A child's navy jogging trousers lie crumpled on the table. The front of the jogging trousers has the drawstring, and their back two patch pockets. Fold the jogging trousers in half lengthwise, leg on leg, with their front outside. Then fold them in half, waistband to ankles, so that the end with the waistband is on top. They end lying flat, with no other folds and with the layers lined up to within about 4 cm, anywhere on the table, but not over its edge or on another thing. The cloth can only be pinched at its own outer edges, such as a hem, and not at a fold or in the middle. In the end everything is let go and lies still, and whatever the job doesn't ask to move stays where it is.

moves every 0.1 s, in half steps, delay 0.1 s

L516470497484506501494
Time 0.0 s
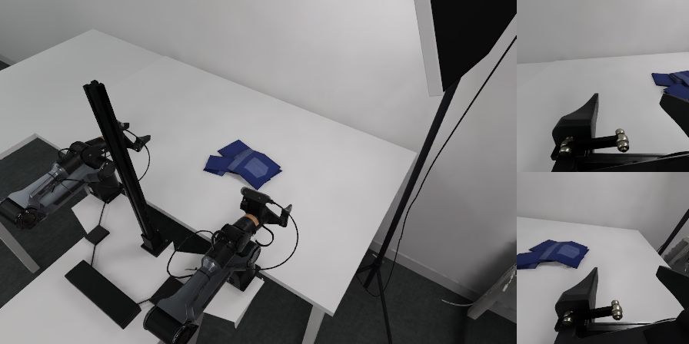C547 R513716422551532580586489450100 L391716502551529581583507445100

L532442496470510501494
L550418500460514502491
L562414501456514500493
L574424504454514502490
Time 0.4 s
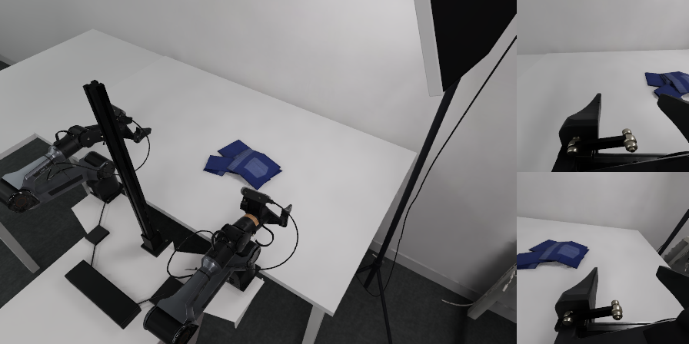C547 R513716422551532580586489450100 L395707502553543573581500441090

L580432508454514506493
L585448512456508508490
L581460516461504512493
L567474513468504510500
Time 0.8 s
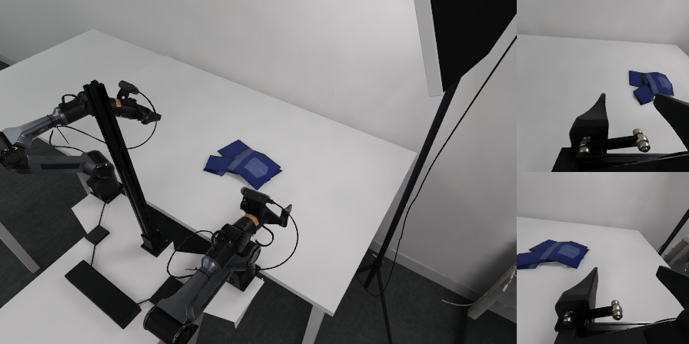C547 R513716422551532580586489450100 L408696503557562555576487436078

L569484509472504509493
L578490506471506511493
L582494506471504511500
L584502504473504511492
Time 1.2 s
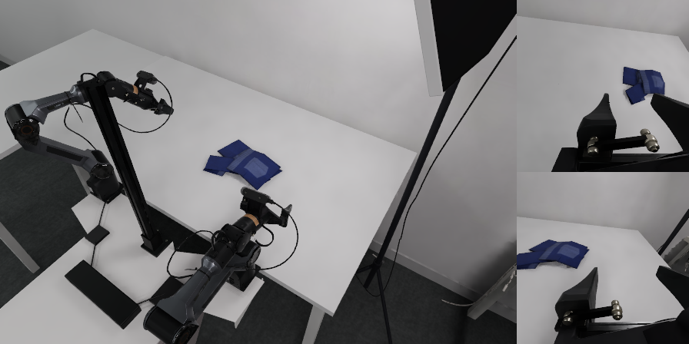C547 R513716422551532580586489450100 L420693506552574543576483437070

L586512498473504511492
L588518496471504513500
L566512493478502509500
L562518489480502509494
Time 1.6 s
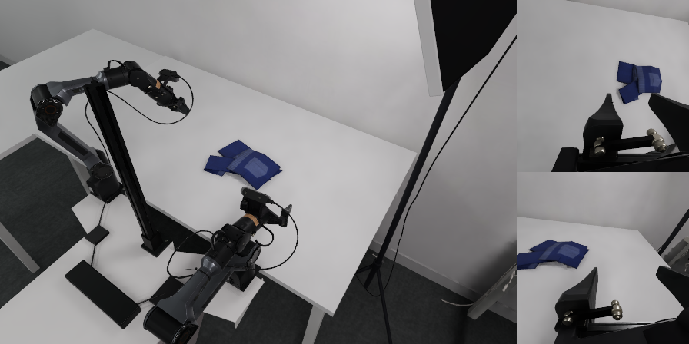C547 R513716422551532580586489450100 L433696507546584530576481438062

L567526487481500511494
L577534484479502513500
L559528485485500511500
L555532483487500511494
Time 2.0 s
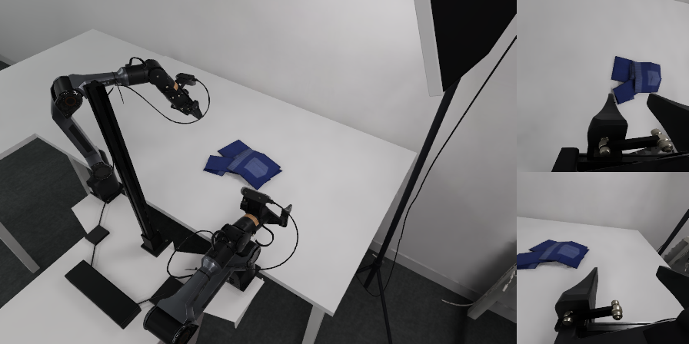C547 R513716422551532580586489450100 L442700507540589522577480439057

L559538479485500511494
L569546479485500515500
L551536481489500511500
L547538478489500511494
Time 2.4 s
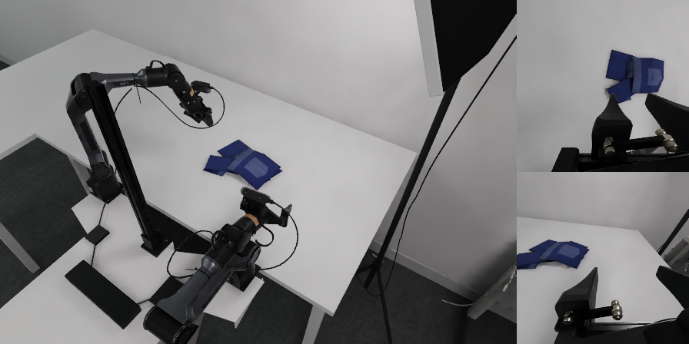C547 R513716422551532580586489450100 L452707504534593515578481441051

L549544476489500513494
L557554471487500515500
L543540476491500510500
L541542474491500510495
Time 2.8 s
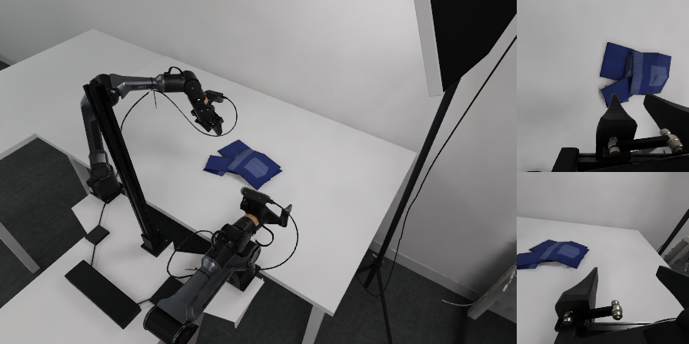C547 R513716422551532580586489450100 L461717501525596509580485442046

L543548470491500512495
L546556466491500514500
L536546468491500512500
L529538473492500510495
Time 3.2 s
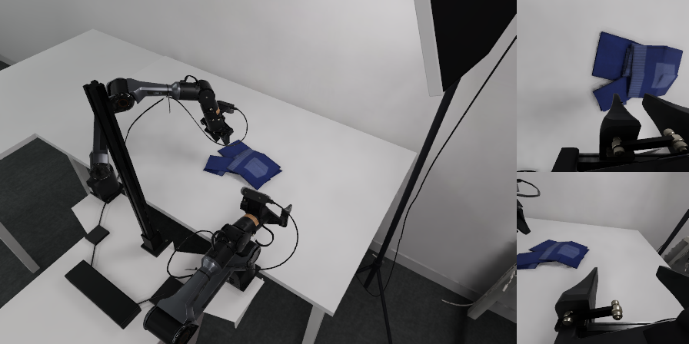C547 R513716422551532580586489450100 L467726497518598505581488442041

L525530475494500508495
L523528475494500506500
L519524477494500506500
L515520481496500504500
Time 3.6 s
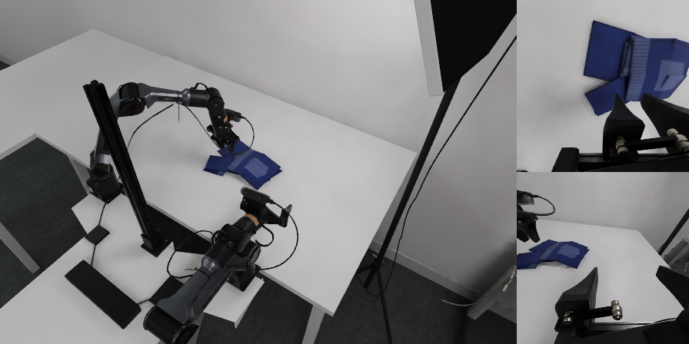C547 R513716422551532580586489450100 L471732495513599502581491442037

L513514481496498504500
L513512481
L513510483496500502500
L511510485496500504500
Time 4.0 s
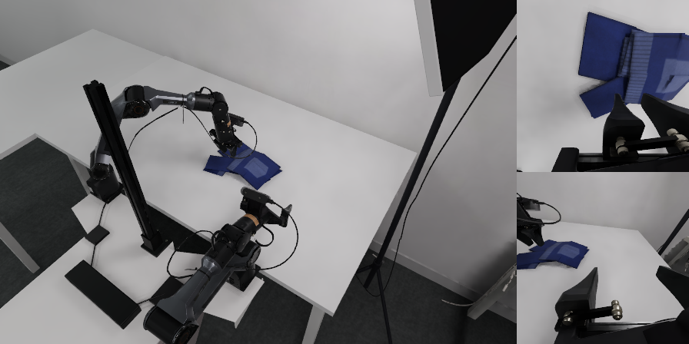C547 R513716422551532580586489450100 L473735493511599501581492443037

L511510485
L507506486
L505502486
L506498490
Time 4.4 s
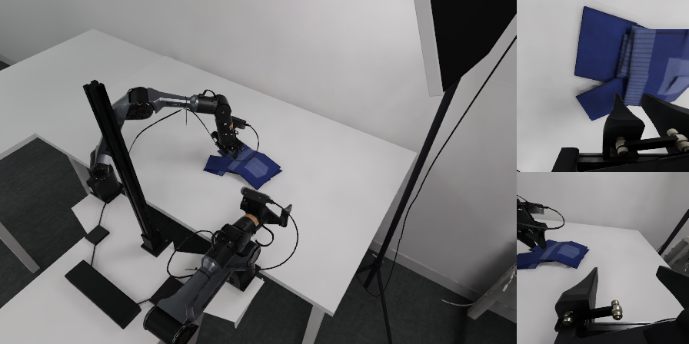C547 R513716422551532580586489450100 L474737492509600501582493443037

L504496490
L504496490
L504496492
L504496492
L502496494
hold
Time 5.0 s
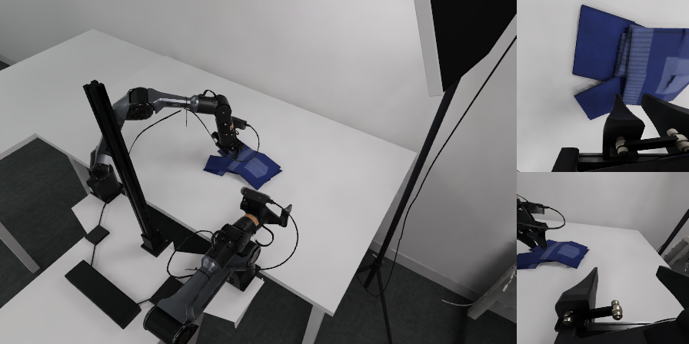C547 R513716422551532580586489450100 L475737491509600500582493443037

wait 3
L506516500504502498500
L508530498506506496500
L508540498508506494500
L508542500508506494500
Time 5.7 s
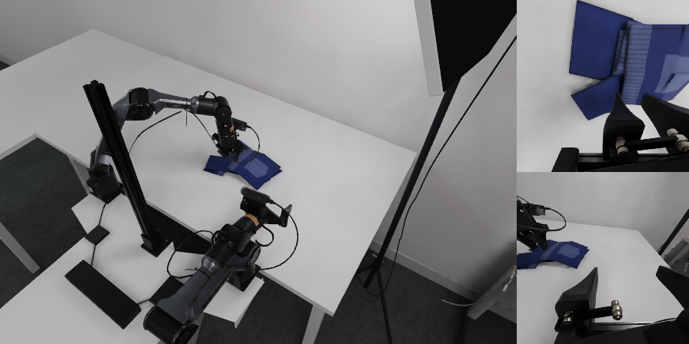C547 R513716422551532580586489450100 L475738490510600500581492442037

L508538504508506496500
L506528506508506498500
L502524506506504498500
L500522506506504500500
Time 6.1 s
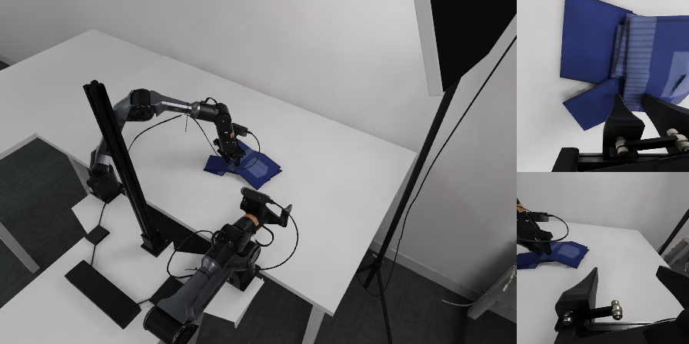C547 R513716422551532580586489450100 L476744489513599502580491440037

L498524506
L498526506
L496524506
L496518506
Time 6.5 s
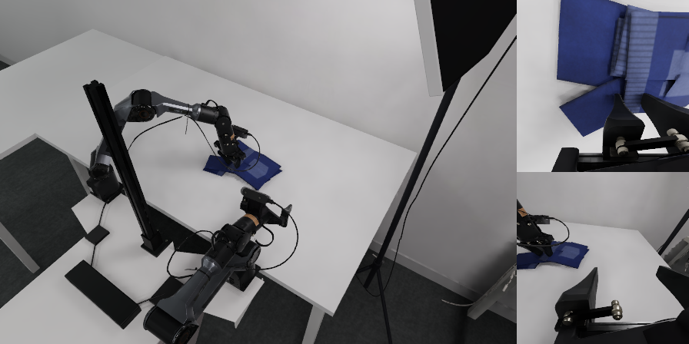C547 R513716422551532580586489450100 L477746489513599503579491440037

L496514506
L496514506
L494514506
L494514506
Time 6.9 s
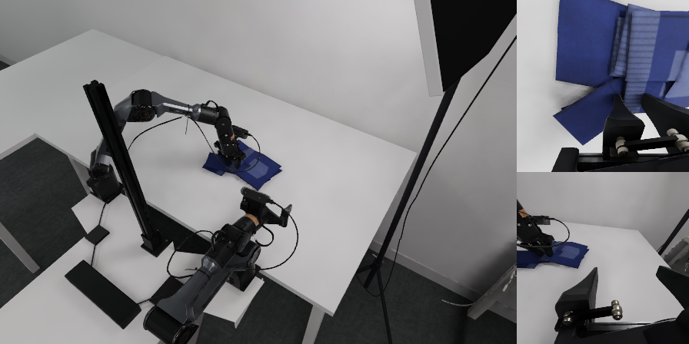C547 R513716422551532580586489450100 L477746489513599503579491440037

L494512504
L494510502
L494508502
L496508500
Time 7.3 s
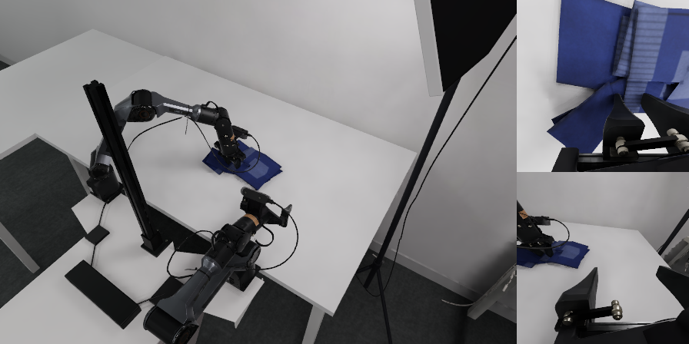C547 R513716422551532580586489450100 L477747490514599504579491439037

L496506500
L496506500
L496506500
L496506500
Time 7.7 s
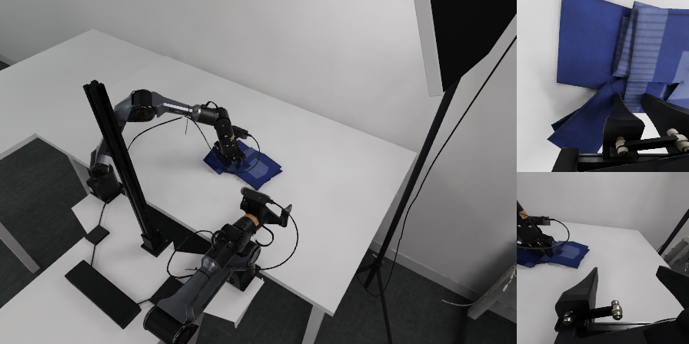C547 R513716422551532580586489450100 L477747490514599504579492439037

L496504500
L498504500
L498504500
L498504500
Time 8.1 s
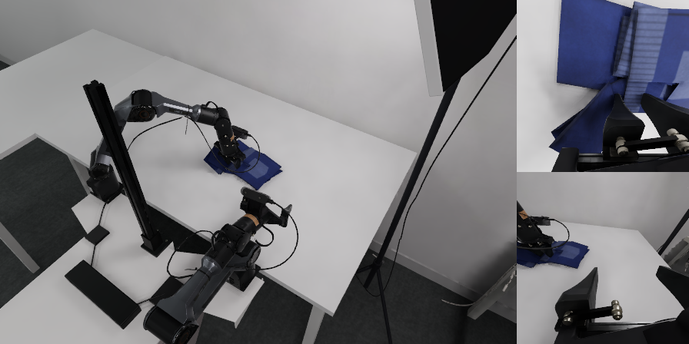C547 R513716422551532580586489450100 L477747490514599504579492439037

L498504500
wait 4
L498508500
L498514500
L498514500
L498512500
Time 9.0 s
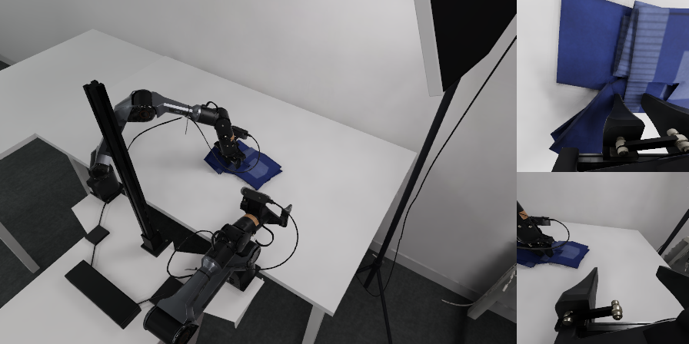C547 R513716422551532580586489450100 L477747490514599504579492439037

L498512500
L496512500
L496512500
L496512498
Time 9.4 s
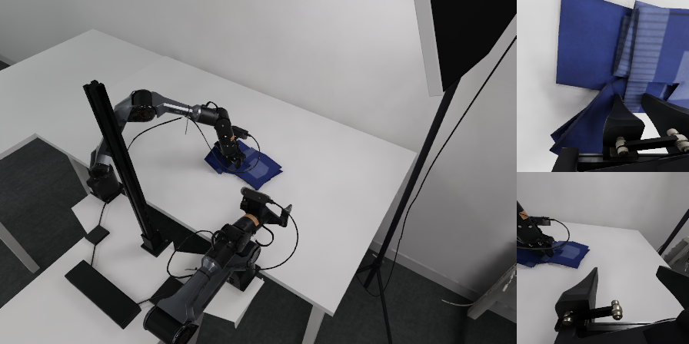C547 R513716422551532580586489450100 L477747490514599504579491439037

L496512498
L496512500
L496512500
L496512498
L496512498
L496512500
L496512500
L496512498
L496512500
L496510500
L496506500
L496506498498500502464
L496506498498500502464
L496510500498500502478
L496508500498500502489
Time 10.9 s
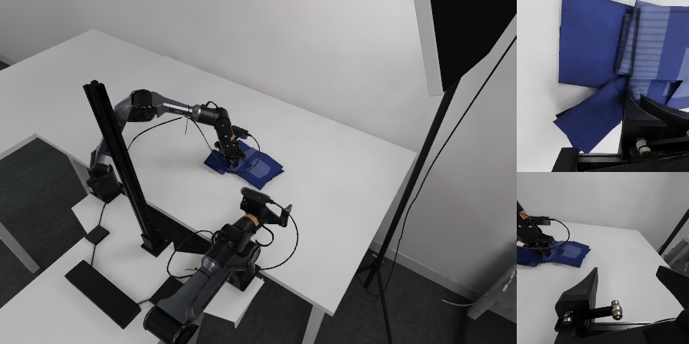C547 R513716422551532580586489450100 L477747490514599504579491439012

L496508500498500502489
L496508498498498502489
L496506498
L496506500
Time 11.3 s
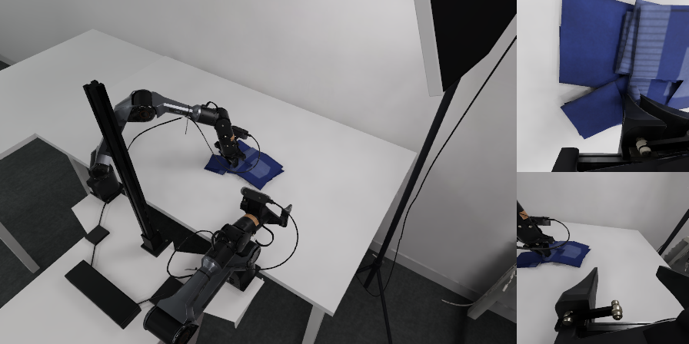C547 R513716422551532580586489450100 L477747490514599504579491439012

L496506500
L496506500
L496506498
L496506500
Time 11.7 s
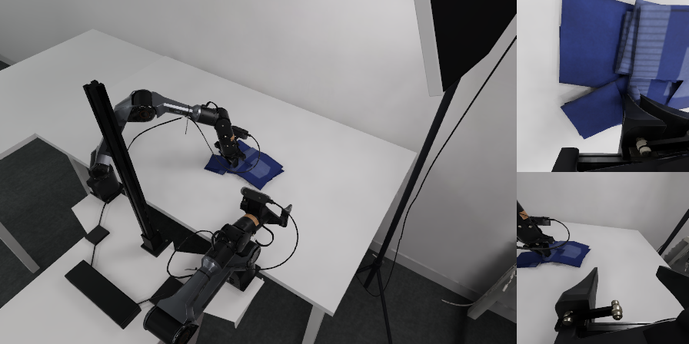C547 R513716422551532580586489450100 L477747490514599504579491439012

L496506500
L496508500
L496506500
L496506498
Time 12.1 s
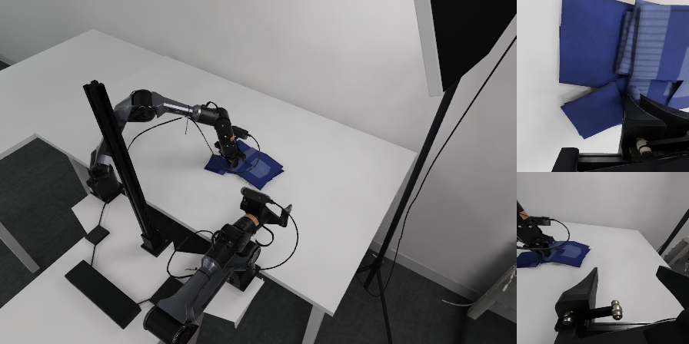C547 R513716422551532580586489450100 L477747490514599504579491439012

L496506498
L498506498
L498506498
L498494498500516504490
L500480498500530508490
L502468498501542512490
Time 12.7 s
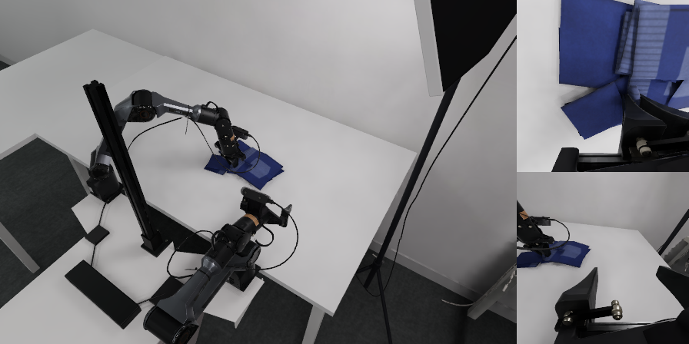C547 R513716422551532580586489450100 L477747490514599504576492436012

L502458498503546512490
L504446500504548506490
L510436500508548496490
L516426501511548487490
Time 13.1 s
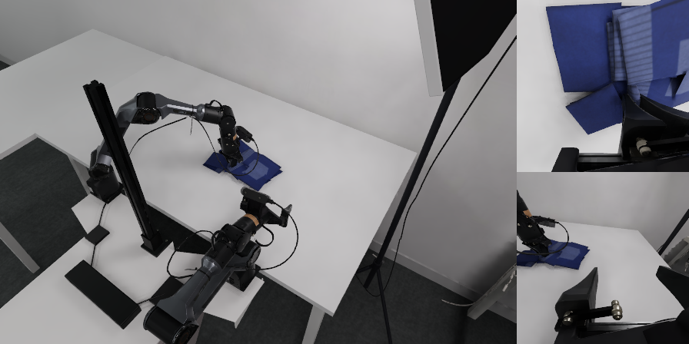C547 R513716422551532580586489450100 L475746490504600502558500419012

L522416503513548483490
L524406503515548481490
L524404501517548481490
L524402501521548481490
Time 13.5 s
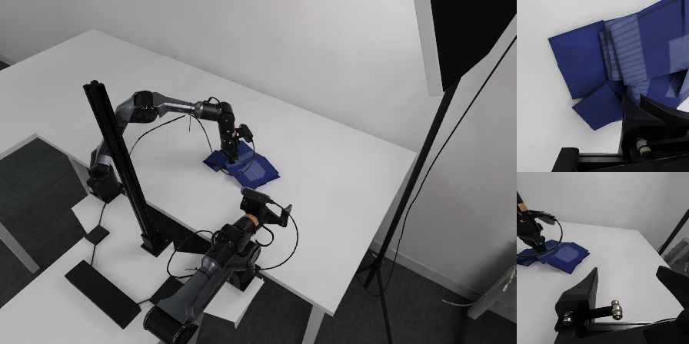C547 R513716422551532580586489450100 L474742491505600505536503407012

L524400501523548481490
L522402503523546481490
L520404503523546483490
L518406503525544485490
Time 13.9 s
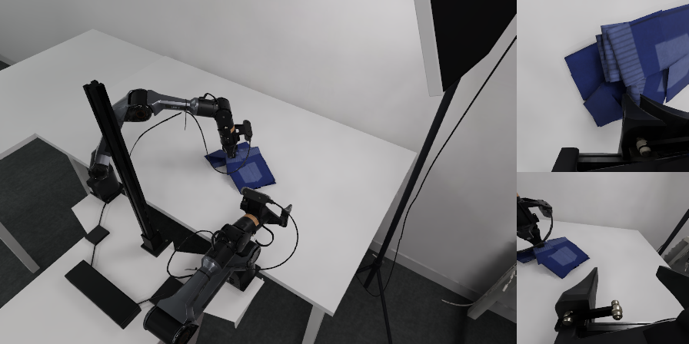C547 R513716422551532580586489450100 L475735492510599512511511401012

L516408503527544487490
L516408503527544487490
L514408503527544489490
L512406505529542489490
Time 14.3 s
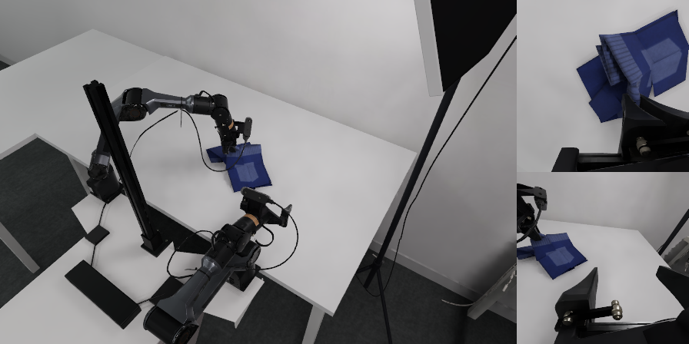C547 R513716422551532580586489450100 L475729493514597520490522403012

L510404506530542491490
L510400508529542489490
L510398508527542487490
L510390508529542483490
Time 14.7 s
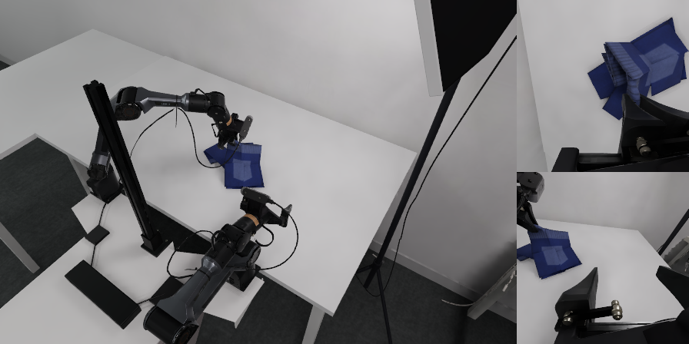C547 R513716422551532580586489450100 L476722494519594530467535412012

L508386510529542481490
L513378511529542475490
L515372513529542471490
L513366515530540468490
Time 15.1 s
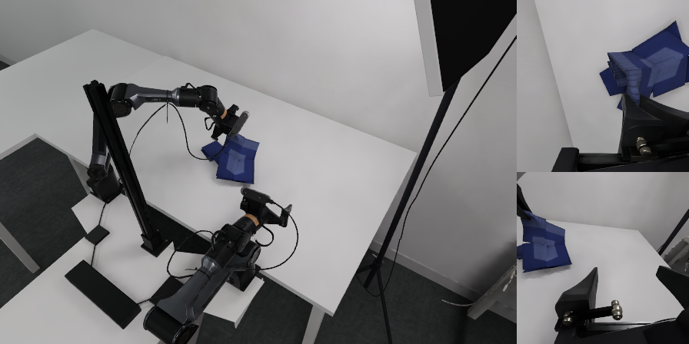C547 R513716422551532580586489450100 L475711497530588537447547430012

L511362517532538468490
L509356524532536468490
L507352526534534466490
L503344530536532464490
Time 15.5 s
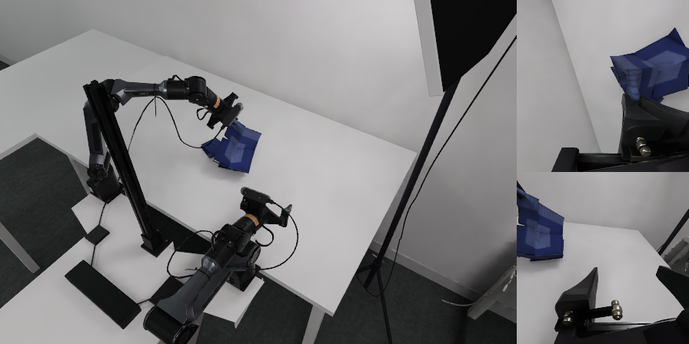C547 R513716422551532580586489450100 L477700499544580541439560448012

L501338530536528462490
L500328532538524462490
L496318534540520460490
L495350524530514464490
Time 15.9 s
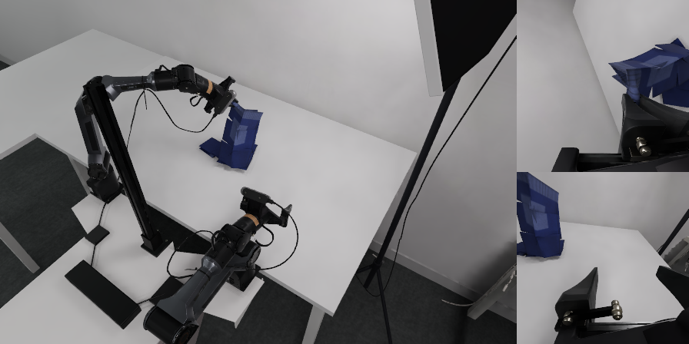C547 R513716422551532580586489450100 L478682505560566546439574473012

L493338524530512462490
L491322528534512462490
L491344522528508467490
L485332523530510462490
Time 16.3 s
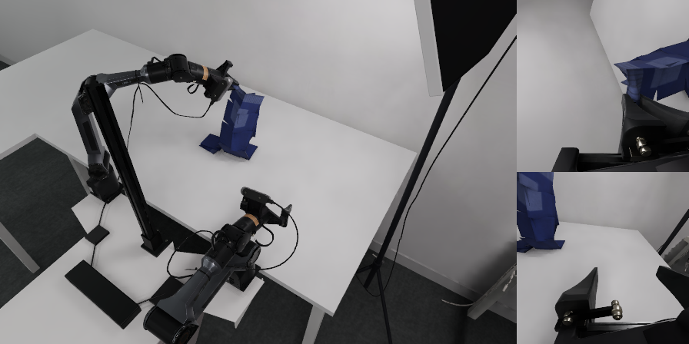C547 R513716422551532580586489450100 L479668510569553550445583489012

L483320525534512460490
L483340517526510465490
L479328515526510461490
L475316515526512457490
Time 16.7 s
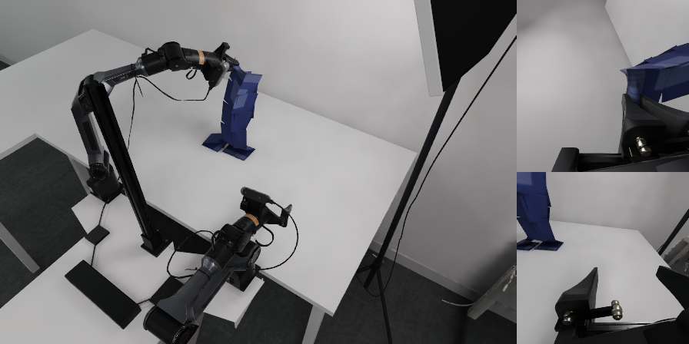C547 R513716422551532580586489450100 L480654516575539553452587504012

L478342507522512463490
L476336509524512461490
L476328509526512459490
L478352501520510463490
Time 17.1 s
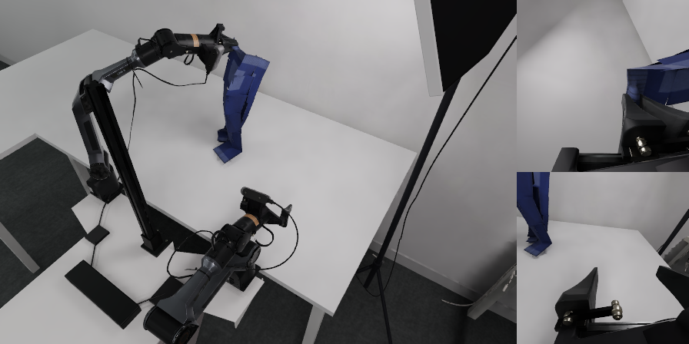C547 R513716422551532580586489450100 L480638521582525552462591516012

L472338503522508459490
L468324506526508457490
L470348497522508461490
L465384490515506469490
